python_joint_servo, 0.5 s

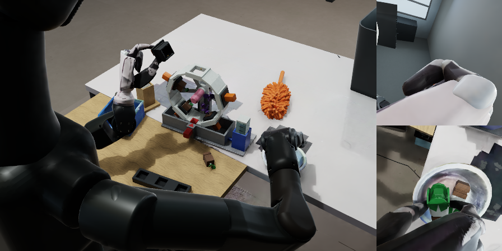R joints -53 -39 45 14 -47 9 41, 553 -270 48, 8 0 -100, 95 31 8, 26, tips -14 89 167, -12 131 174, -20 98 121, -39 101 117, -57 106 111. L joints -32 12 -29 -5 49 8 57, 439 71 347, 67 -61 42, -18 41 89, 18, tips 8 103 163, 7 144 175, 24 114 117, 31 107 108, 55 106 110. Camera -214 -485 834, 62 44 -65, 57 -82 -2
right.servo_j([-0.919, -0.678, 0.779, 0.253, -0.816, 0.165, 0.710])
right.gripper.move(0.026)
right.move_thumb(-0.014, 0.089, 0.167)
right.move_index(-0.012, 0.131, 0.174)
right.move_middle(-0.020, 0.098, 0.121)
right.move_ring(-0.039, 0.101, 0.117)
right.move_little(-0.057, 0.106, 0.111)
left.servo_j([-0.565, 0.218, -0.508, -0.083, 0.858, 0.144, 1.000])
left.gripper.move(0.018)
left.move_thumb(0.008, 0.103, 0.163)
left.move_index(0.007, 0.144, 0.175)
left.move_middle(0.024, 0.114, 0.117)
left.move_ring(0.031, 0.107, 0.108)
left.move_little(0.055, 0.106, 0.110)

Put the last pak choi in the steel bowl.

right.servo_j([-0.922, -0.675, 0.779, 0.265, -0.810, 0.146, 0.707])
right.gripper.move(0.000)
right.move_index(-0.012, 0.132, 0.174)
left.gripper.move(0.000)
left.move_thumb(0.008, 0.102, 0.163)
